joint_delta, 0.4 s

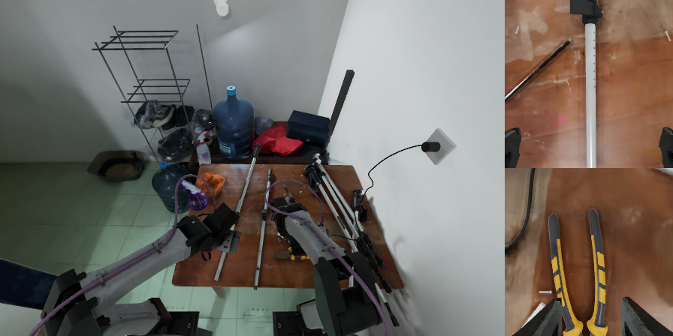R joints 15 85 54 -66 30 104, 224 -257 105, 2 -52 -86, -100 -5 1, 36. L joints -44 79 59 -52 -13 -28, 238 50 146, 38 -6 -92, -24 -97 -3, 88. Camera -48 -64 839, 66 1 -75, 0 -100 -1

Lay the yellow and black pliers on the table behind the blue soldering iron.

R501494483507501520501 L500490509464509491501
